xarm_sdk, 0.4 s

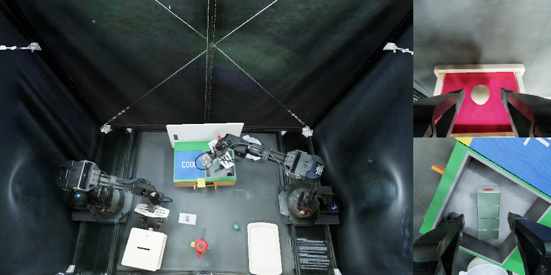R 172 -54 144, -12 15 -98, 83 55 -2, 54. L -123 251 62, -56 8 -82, -16 -99 2, 45. Camera -219 17 1239, 44 -1 -90, 1 -100 2
right.set_servo_cartesian([171.8, -53.6, 144.1, -179.0, -11.2, 123.4])
right.set_gripper_position(698)
left.set_servo_cartesian([-123.5, 251.5, 62.0, 178.9, 34.7, -10.0])
left.set_gripper_position(582)

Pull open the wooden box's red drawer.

right.set_servo_cartesian([180.7, -54.5, 143.2, -179.8, -11.0, 122.6])
right.set_gripper_position(711)
left.set_servo_cartesian([-125.1, 256.2, 58.2, 179.4, 34.9, -9.7])
left.set_gripper_position(0)
